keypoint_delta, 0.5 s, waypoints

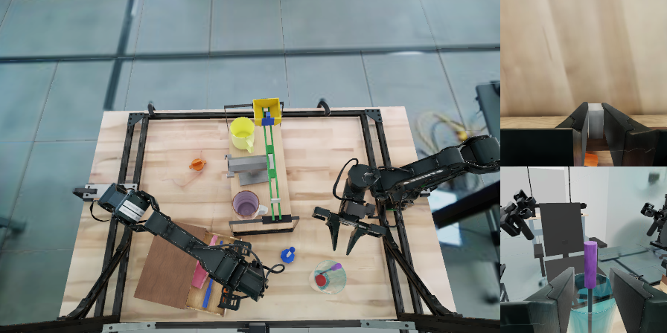R 224 813 123, -32 4 -95, -95 1 32, 30. L -52 992 64, 12 99 -3, -21 0 -98, 12. Camera 1036, -2 92 40, 100 2 0

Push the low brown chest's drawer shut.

R500500500504500499496500501 L473501506503500512498500488
